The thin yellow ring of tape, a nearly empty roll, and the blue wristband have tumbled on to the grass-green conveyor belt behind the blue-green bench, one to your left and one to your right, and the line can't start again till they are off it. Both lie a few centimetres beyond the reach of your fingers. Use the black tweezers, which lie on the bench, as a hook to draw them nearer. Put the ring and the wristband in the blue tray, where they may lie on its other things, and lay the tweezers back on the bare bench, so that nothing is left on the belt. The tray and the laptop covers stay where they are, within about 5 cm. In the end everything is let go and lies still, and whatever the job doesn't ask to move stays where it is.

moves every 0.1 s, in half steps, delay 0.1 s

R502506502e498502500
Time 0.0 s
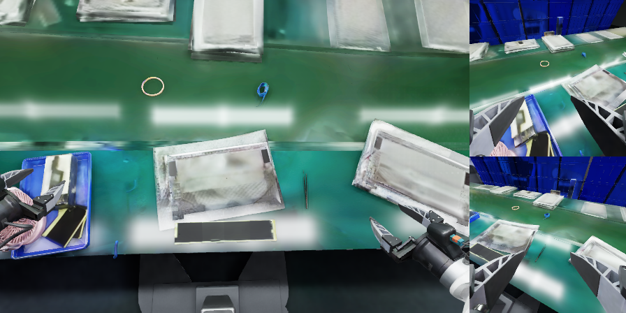C568 R599663281466557575591499542079e593655167 L399665300528560575594500465080e398656181

R510522506500506500500e492508500
R521546515500514502500e484518499
R527568519498520502500e476526501
R527588523498524502500e470532503
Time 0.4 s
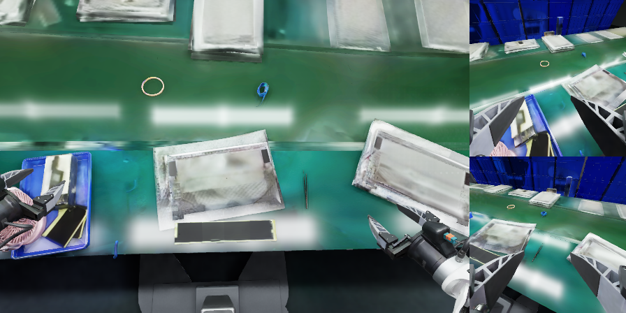C568 R602670283470557576593500536079e591658167 L399665300528560575594500465080e398656181

R519604527498526504500e464538502
R509618526498526504500e458542506
R493622528498526502500e452546508
R475624529498524504500e447546512
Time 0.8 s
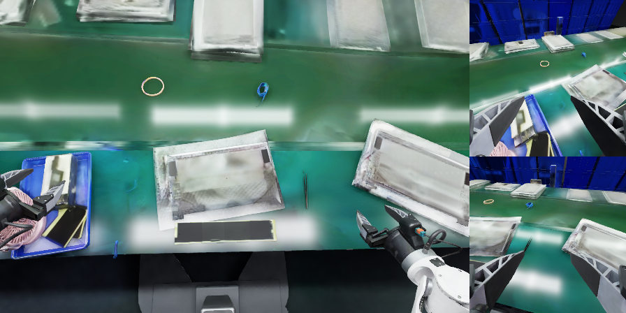C568 R605692289485559579598500519079e584665168 L399665300528560575594500465080e398656181

R456618532498522504500e447546516
R442608535498520502500e447544518
R424592536500516502500e445540519
R416574536502512500500e447536520
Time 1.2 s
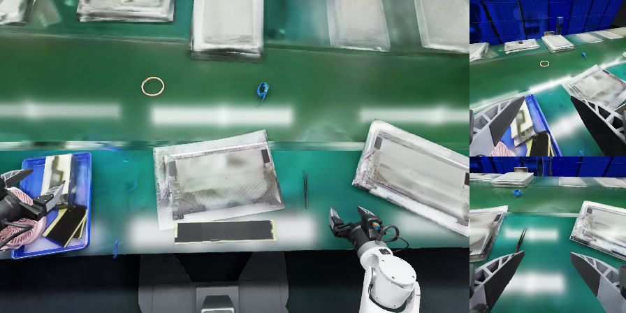C568 R596716295496561579600500504079e574673170 L399665300528560575594500465080e398656181

R414556536504510500500e451530520
R418540534504510502500e457526518
R429526529504508502500e463520516
R443514523e471516513
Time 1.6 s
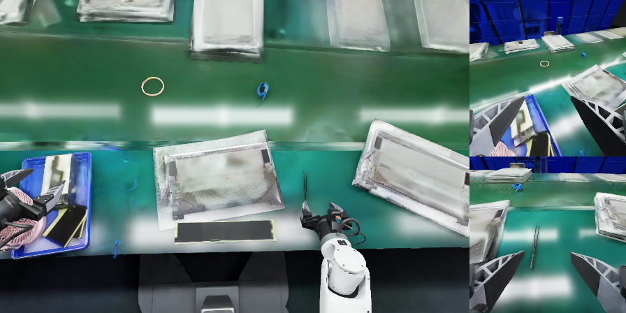C568 R580727301502560580600500497079e565678173 L399665300528560575594500465080e398656181

R465506514e484510509
R488502507e492504504
hold
hold
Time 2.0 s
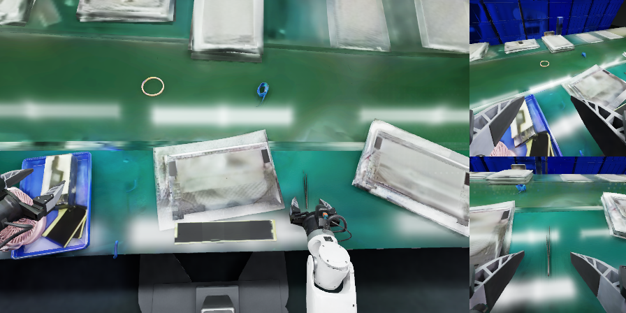C568 R574728304503559581600501496079e562680175 L399665300528560575594500465080e398656181

hold
hold
R500502500500500498460
R500506500500500498460
R500506500500500500460
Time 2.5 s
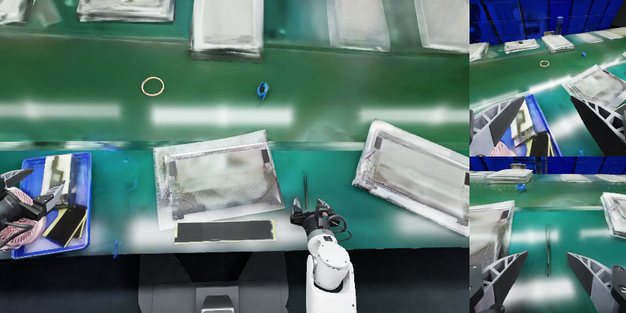C568 R574729304503559581600500496057e562680175 L399665300528560575594500465080e398656181

R502506500500500500476
R500506500500500500488
R500506500
R500506500
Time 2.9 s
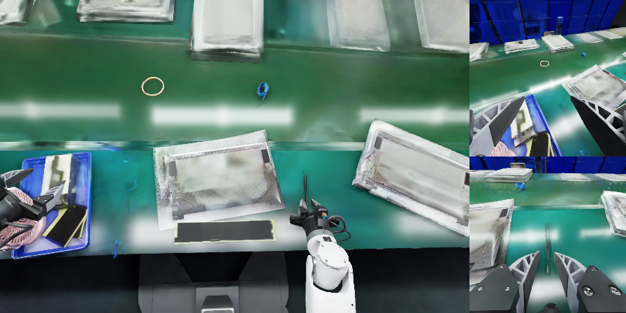C568 R574730304503559581600500496024e562680175 L399665300528560575594500465080e398656181

R500506500
R498506500
R498506500
R500506500
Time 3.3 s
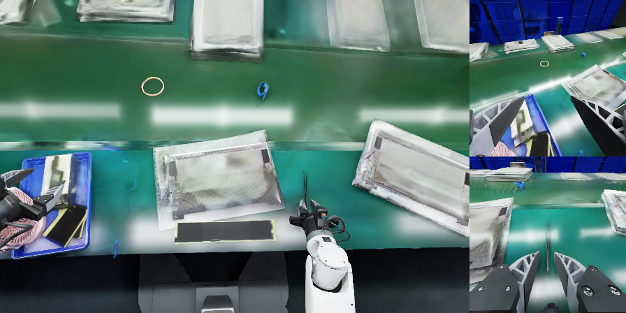C568 R574731304503559581600500496024e562680175 L399665300528560575594500465080e398656181

R500508500
R500506500
R498506500
R498506502
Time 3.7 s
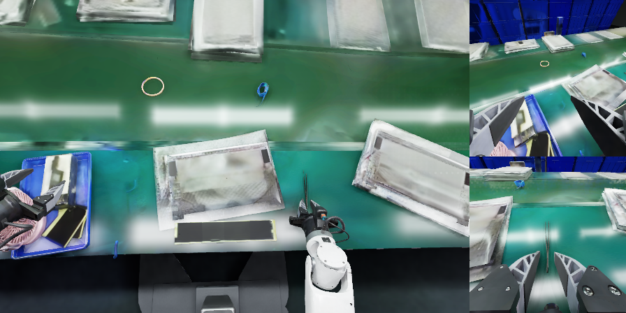C568 R574733303503559581600500496024e562680175 L399665300528560575594500465080e398656181

R500506502
R500506500
R500506500
R500508500
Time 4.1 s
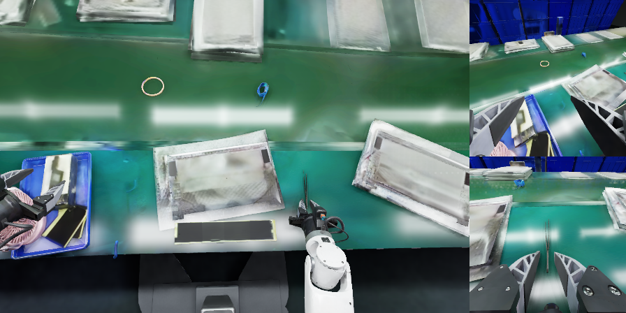C568 R574733304503559581600500496024e562681176 L399665300528560575594500465080e398656181

R500500500
R500500500
hold
hold
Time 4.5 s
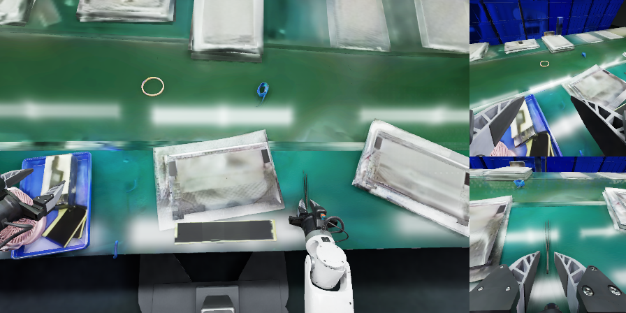C568 R574733304503559581600500496024e562681176 L399665300528560575594500465080e398656181

hold
R500500500502500500476
R500500500502500500476
R500470498500500500488
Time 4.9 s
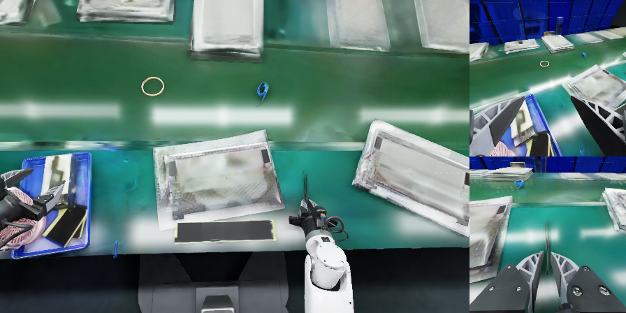C568 R574733304503558581600500496008e562681176 L399665300528560575594500465080e398656181

R500442498
R494416532503490488500
R489410560501480476500
R486398581503476472497
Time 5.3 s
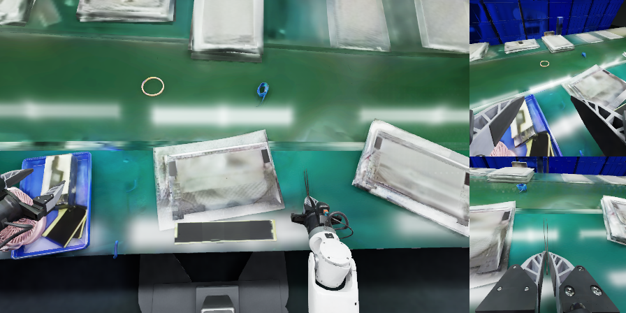C568 R574724306503561579600495500004e565681178 L399665300528560575594500465080e398656181

R488396586503476470497
R488394588503474470497
R488392588505474470497
R497426558507484480497
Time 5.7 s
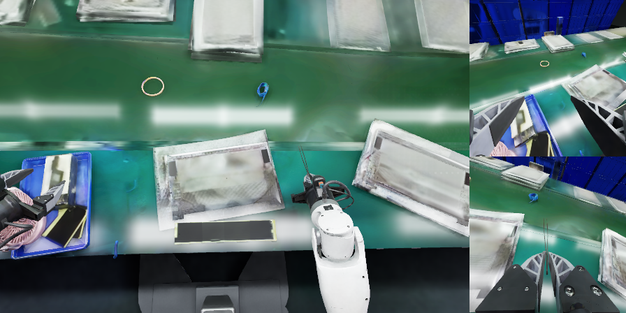C568 R571707320501562578596477517004e579684194 L399665300528560575594500465080e398656181

R501464528506494492497
R500494506
hold
hold
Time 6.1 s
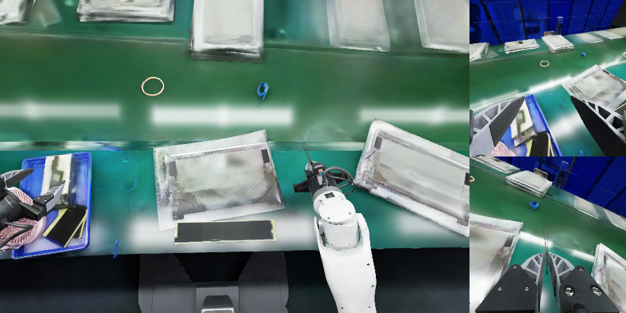C568 R571700326501560580593471521004e585683202 L399665300528560575594500465080e398656181

hold
R500500506e500500504
R499504516e497504512
R498510534504498498497e495508526
R493512554506494496497e490510540
R489518568506492494497e487512553
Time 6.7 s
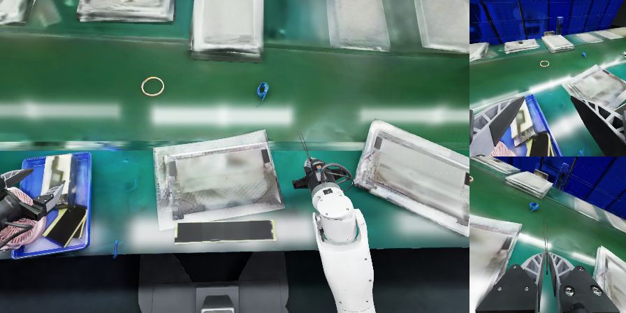C568 R570702330500559581593469522004e584684205 L399665300528560575594500465080e398656181

R484518583508492492497e485512565
R478518593506488490497e482510577
R469516603507484486497e480504587
R463510610509482484497e480498595
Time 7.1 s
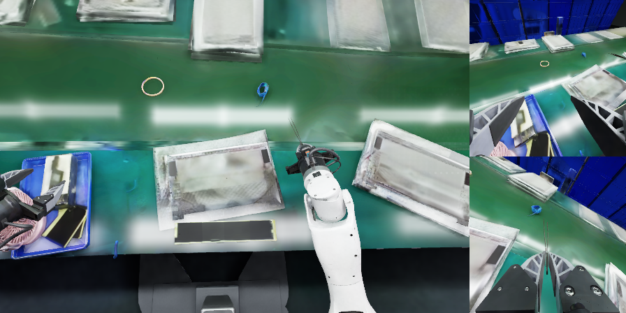C568 R567707346498556583588462528004e581686218 L399665300528560575594500465080e398656181

R457510612507478480497e477492599
R455506614507474476497e477482603
R451500612505472472497e475474605
R453496606504472468497e475464605
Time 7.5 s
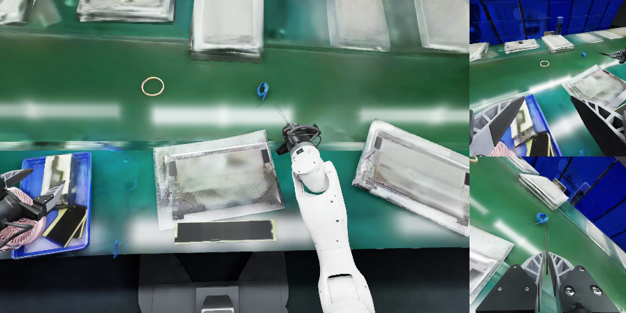C568 R558712367492554584574447541004e577684237 L399665300528560575594500465080e398656181

R457488600502470464497e475456603
R468484593500470462497e475448597
R478480585500472462497e478442591
R490476576498474460497e478438581
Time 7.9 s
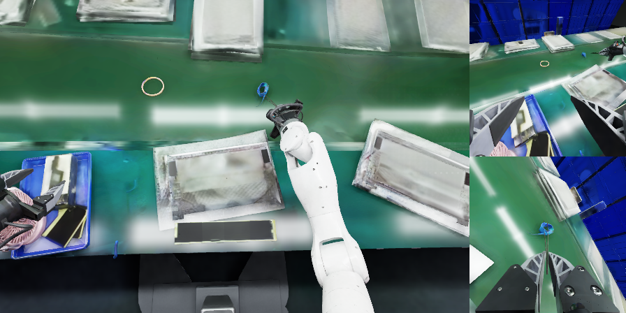C568 R550713387488558581543430557004e572674257 L399665300528560575594500465080e398656181

R505472564496478460497e479438573
R513468557496482462497e481438563
R520468547496484466497e483440553
R526468537495488470497e486448543
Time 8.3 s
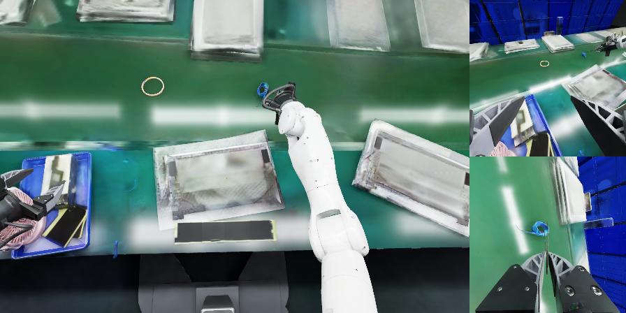C568 R553711396493564577517425564004e569664268 L399665300528560575594500465080e398656181

R527470527495492476497e489456531
R519476519497494482497e491466524
R511482513498496490497e493480514
R502492506e496492506
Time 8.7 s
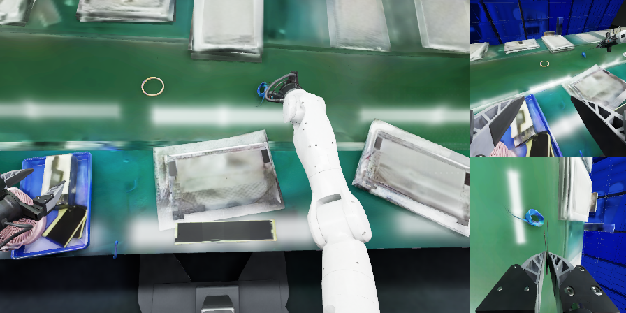C568 R558706400500567575501425567004e567656274 L399665300528560575594500465080e398656181

R496496502
R494498502
R496500502
R496500500
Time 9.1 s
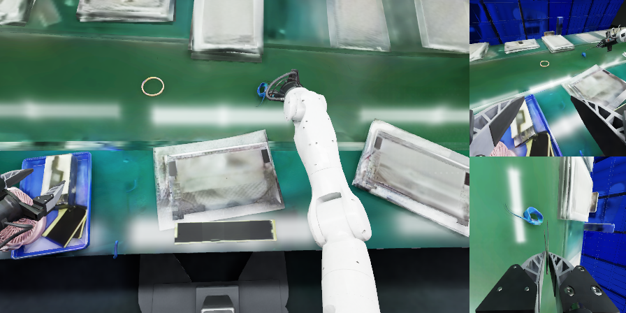C568 R559706401500567574500426567004e567656275 L399665300528560575594500465080e398656181

R494498500
hold
hold
hold
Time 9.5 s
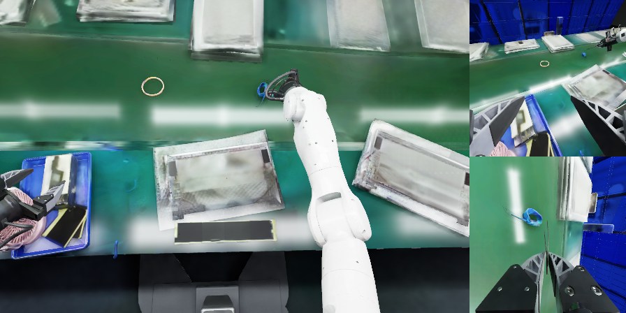C568 R558705401500567575500425567004e567655275 L399665300528560575594500465080e398656181

R500514498
R500526498496500500497
R498534496
R494526500496498500497
R494524500
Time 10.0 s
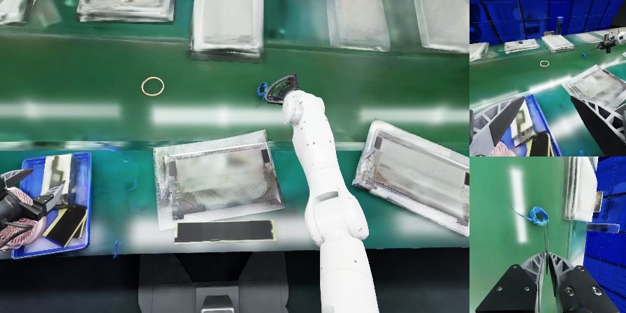C568 R558711400500569573500427569004e565655275 L399665300528560575594500465080e398656181

R492514498
R486510493500498500497
R480508489500496500497
R479508483498494500497
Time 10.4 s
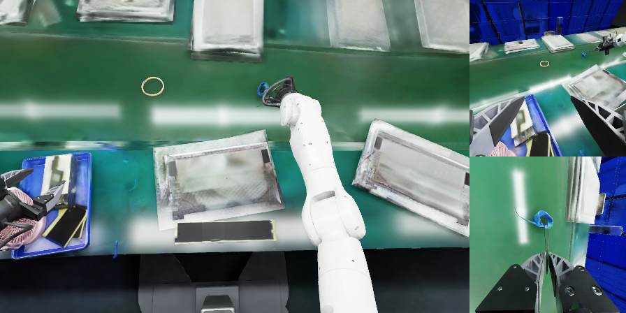C568 R556714400499569572499428569004e564656275 L399665300528560575594500465080e398656181

R479506481
R481508481500496500497
R479508481500494500497
R481508481
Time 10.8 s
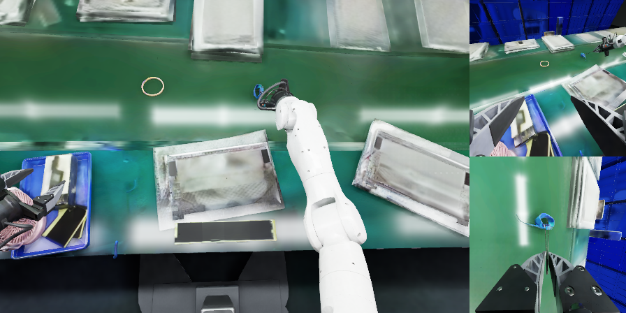C568 R551714396496569572496428569004e566660273 L399665300528560575594500465080e398656181

R479504481500496500497
R477504481500494500497
R479506479498494500497
R479504479498494500497
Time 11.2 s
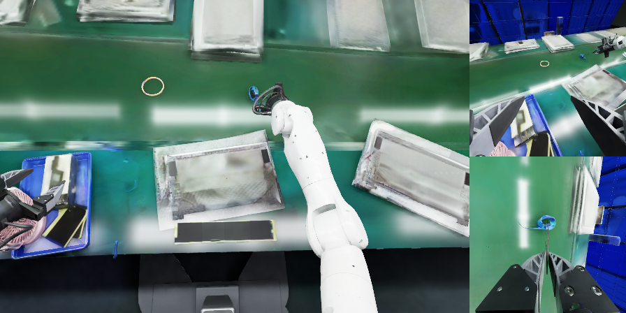C568 R546714393493569572494428569004e568663270 L399665300528560575594500465080e398656181

R479504481
R479504481500496498497
R477504481500494498497
R477504481
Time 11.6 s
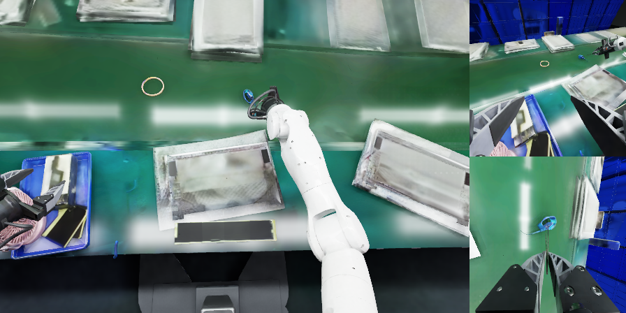C568 R541715389491569572492428569004e569665268 L399665300528560575594500465080e398656181

R479504481500496500497
R477502481500494500497
R481502483500494500497
R479500483
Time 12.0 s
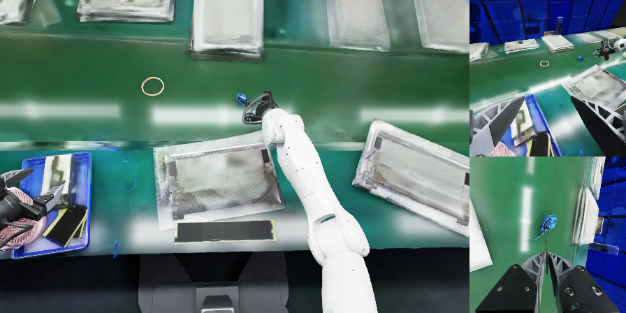C568 R536715386488569571489428568004e570667266 L399665300528560575594500465080e398656181

R479500483500496500497
R475500483500494500497
R479502483500494498497
R477502483500494498497
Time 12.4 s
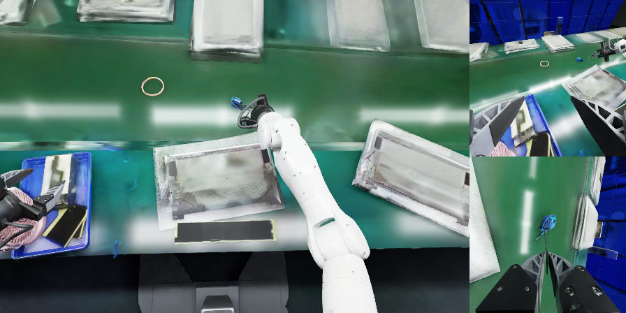C568 R531715383486569571487428568004e570669264 L399665300528560575594500465080e398656181

R479500483
R479500483500496500497
R477500483500494500497
R477500483500494500497
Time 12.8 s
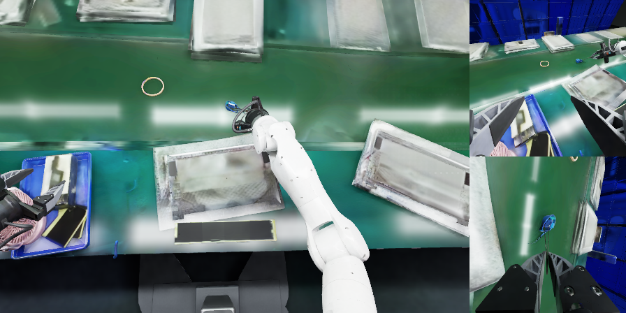C568 R527715379484569570485428567004e571670263 L399665300528560575594500465080e398656181

R477500483500494500497
R477500483
R479500483500496500497
R475500483500494500497
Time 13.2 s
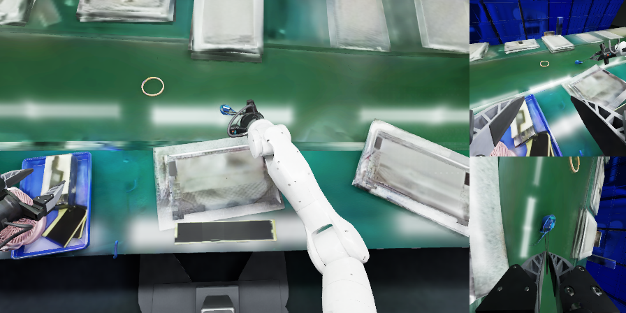C568 R522715376481569570483428567004e571671262 L399665300528560575594500465080e398656181

R475500483500494500497
R475500483500494500497
R475500483
R475500483500496500497
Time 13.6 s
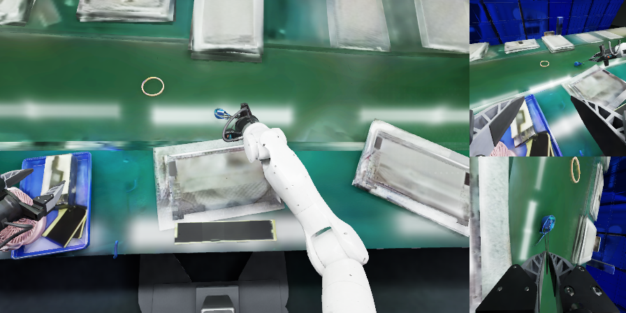C568 R517715373479569569480428566004e571672261 L399665300528560575594500465080e398656181

R473500483500494500497
R487460487
R500420492
R490410496499508512497
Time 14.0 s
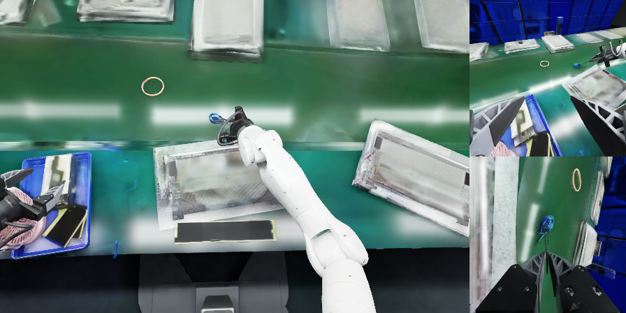C568 R513709369477570567478429567004e571672260 L399665300528560575594500465080e398656181

R472428491495518522497
R471464489495510516497
R482482495500500506497
R500496500
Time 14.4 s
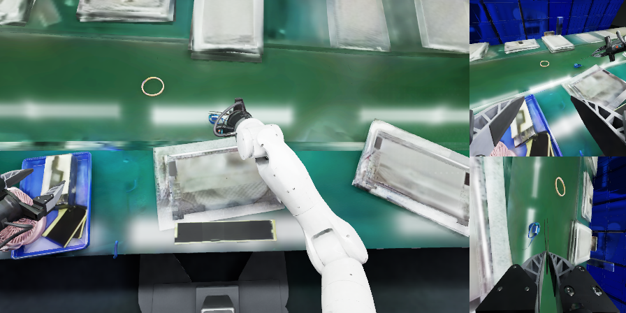C568 R510701367475570567490429570004e570671261 L399665300528560575594500465080e398656181

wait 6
R494500500e498500500
R478500497502498506497e496502500
R456502492501494512497e494504500
R435504485501490516497e490506500
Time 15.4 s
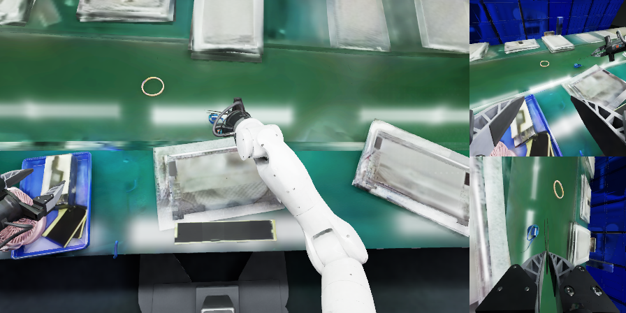C568 R507700367472568567491428569004e570672261 L399665300528560575594500465080e398656181

R415504480501488520497e484506499
R401504473501488526497e482508497
R389502467500488532497e480510497
R382500460500490534497e478510495
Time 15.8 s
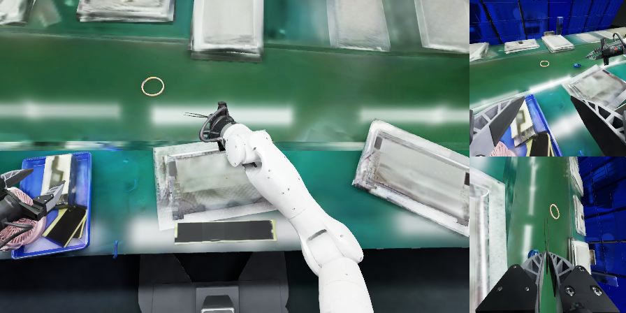C568 R490700363456561565499426568004e567673261 L399665300528560575594500465080e398656181

R378496454498490538497e474512495
R378492448494492542497e472512495
R384492445492498542497e472512493
R391492443490502542497e470512493
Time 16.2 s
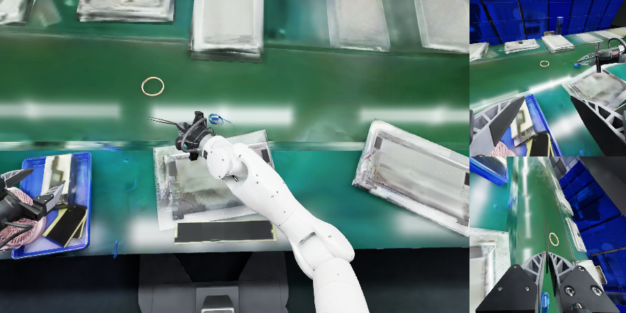C568 R463698353435544562519431570004e562675260 L399665300528560575594500465080e398656181

R399492443486504543497e470512491
R410496446482508541497e468512491
R420504446480512537497e468512491
R430512447476516535497e469510489
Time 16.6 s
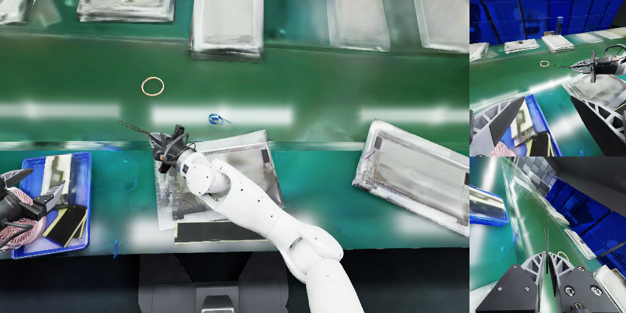C568 R447696343428532562540446574004e557677258 L399665300528560575594500465080e398656181

R442522447475518531497e469510489
R452530448473520527497e471510489
R462540448471522521497e471508489
R470550447469522515497e471508489
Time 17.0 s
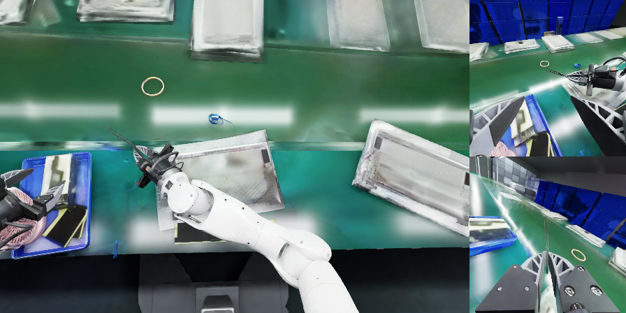C568 R437701334431529567560471574004e552679256 L399665300528560575594500465080e398656181

R479556445470522509497e471508489
R487560443470522505497e473506489
R491560443472520501497e474506489
R495558444474518499497e476504489
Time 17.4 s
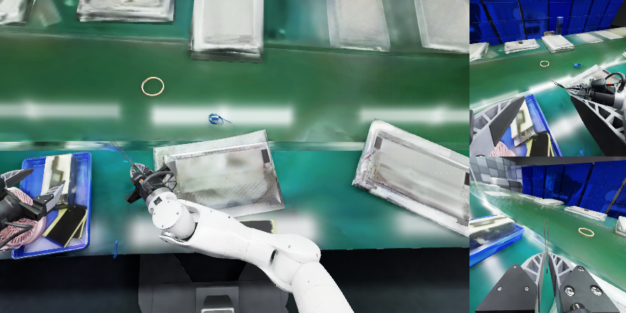C568 R435713323441540570574491567004e547680254 L399665300528560575594500465080e398656181

R499556444476516497497e478504489
R503552446478514493497e482504491
R504544454482512493497e484502493
R504532460486508493497e486502493
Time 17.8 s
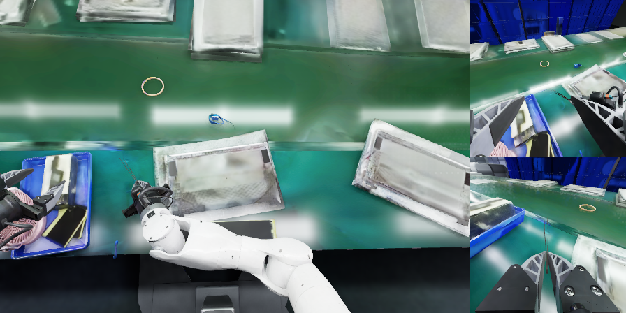C568 R436724313451554569581499558004e543681252 L399665300528560575594500465080e398656181

R503524470490506496497e490502496
R499514482494502498497e494500498
R496504492e496500500
hold
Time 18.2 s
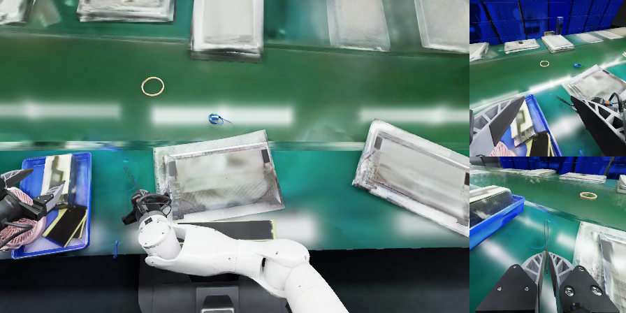C568 R436728308455559567583500555004e541681251 L399665300528560575594500465080e398656181

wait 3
R500502500
R500506500
R500508500
R500506500
R498506500
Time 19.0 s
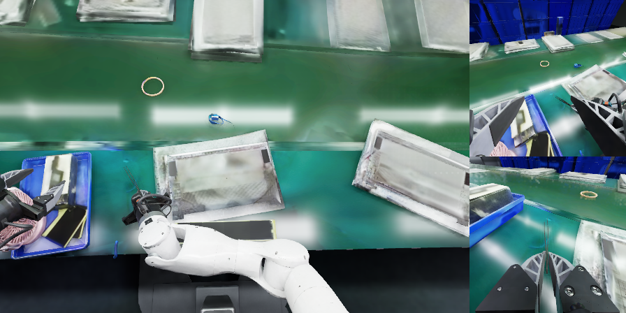C568 R437730308455559567583500555004e541681251 L399665300528560575594500465080e398656181

R498506500
R500506498
R500506498
R500508498
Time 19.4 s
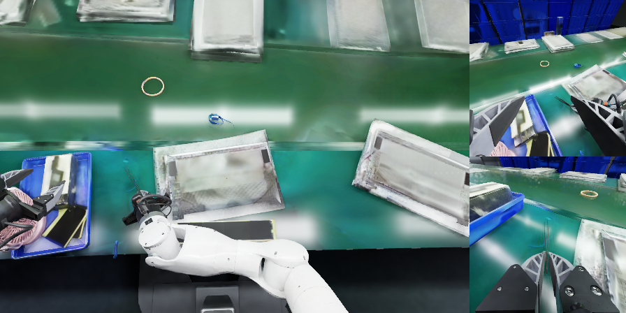C568 R436731308455559567583500555004e541681251 L399665300528560575594500465080e398656181

R500508500
R500508500
R498506500
R498506500
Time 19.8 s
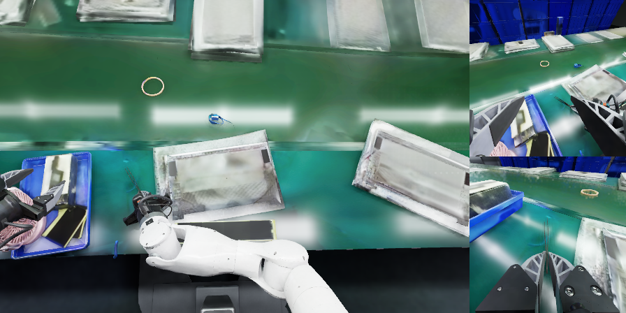C568 R437732308456559567583500555004e541682251 L399665300528560575594500465080e398656181

R498506498
R500504498
R498502498
hold
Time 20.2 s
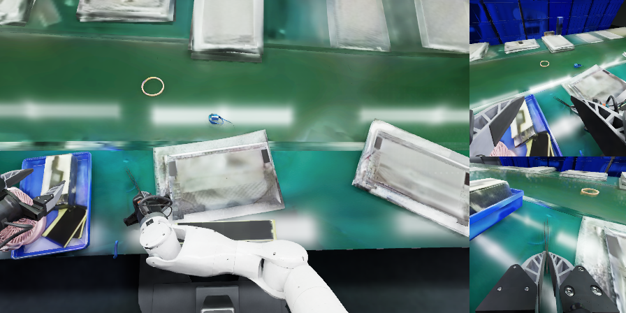C568 R437733308456559567583500555004e541682251 L399665300528560575594500465080e398656181

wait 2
R500500500500500500521
R500498500500500500521
R500470500500500500516
R500442500
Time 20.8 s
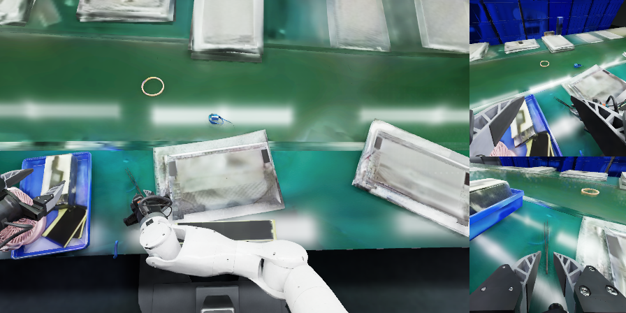C568 R436732308456560567583500555022e541682251 L399665300528560575594500465080e398656181

R523422515504516500500
R551422528506530498500
R533456514502520498500
R508488500
